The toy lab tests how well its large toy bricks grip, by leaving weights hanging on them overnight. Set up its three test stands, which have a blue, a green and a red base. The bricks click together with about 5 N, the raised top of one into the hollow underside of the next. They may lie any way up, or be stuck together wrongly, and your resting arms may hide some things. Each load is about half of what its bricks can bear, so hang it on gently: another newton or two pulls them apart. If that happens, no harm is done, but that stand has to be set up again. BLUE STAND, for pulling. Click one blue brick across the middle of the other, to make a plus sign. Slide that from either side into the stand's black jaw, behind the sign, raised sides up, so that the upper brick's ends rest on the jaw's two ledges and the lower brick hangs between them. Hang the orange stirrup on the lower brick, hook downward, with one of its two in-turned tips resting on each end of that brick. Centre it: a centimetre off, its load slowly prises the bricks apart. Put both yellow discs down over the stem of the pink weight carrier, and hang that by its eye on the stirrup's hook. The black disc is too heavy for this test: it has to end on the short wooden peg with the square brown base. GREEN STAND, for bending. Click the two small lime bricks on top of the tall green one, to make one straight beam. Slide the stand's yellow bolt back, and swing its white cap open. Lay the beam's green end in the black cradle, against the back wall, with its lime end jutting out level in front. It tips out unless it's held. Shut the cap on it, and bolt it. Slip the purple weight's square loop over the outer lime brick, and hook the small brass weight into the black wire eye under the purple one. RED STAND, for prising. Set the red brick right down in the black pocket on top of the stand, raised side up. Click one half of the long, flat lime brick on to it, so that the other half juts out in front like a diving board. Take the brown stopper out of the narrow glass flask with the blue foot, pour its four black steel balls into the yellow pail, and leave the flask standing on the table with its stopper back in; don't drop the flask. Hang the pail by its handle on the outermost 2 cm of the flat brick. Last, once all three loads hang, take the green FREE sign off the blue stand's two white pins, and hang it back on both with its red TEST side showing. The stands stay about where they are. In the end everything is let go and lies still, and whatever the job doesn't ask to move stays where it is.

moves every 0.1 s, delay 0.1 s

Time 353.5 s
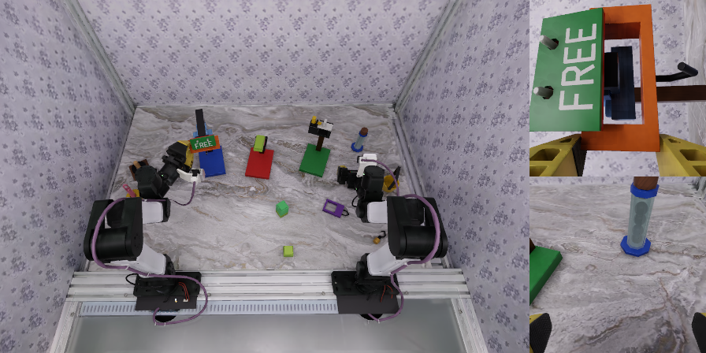C560 R582722391511538592599496490093 L437687395540503591493600500045

hold
hold
hold
hold
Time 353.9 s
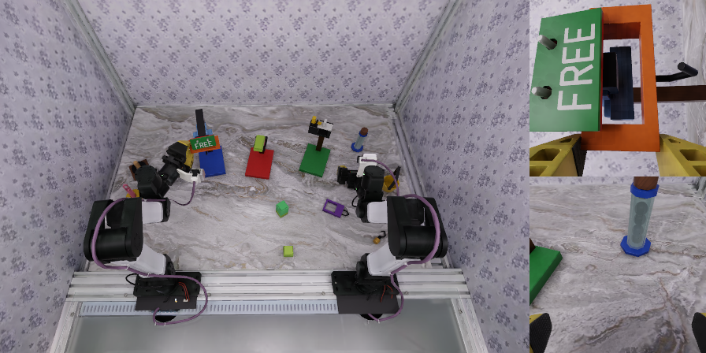C560 R582722391511538592599496490093 L437687395540503591493600500045

hold
hold
hold
hold
